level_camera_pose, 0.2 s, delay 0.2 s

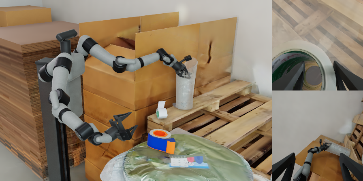R -18 626 1320, 77 -33 55, 40 92 -1, 68. L 348 640 2033, 75 66 2, -1 4 -100, 45. Camera 874, 0 34 94, 100 0 0
R495656580577467555540592499068 L587660758575566502499504400045

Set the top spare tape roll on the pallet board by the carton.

L587661758576566500499501400046
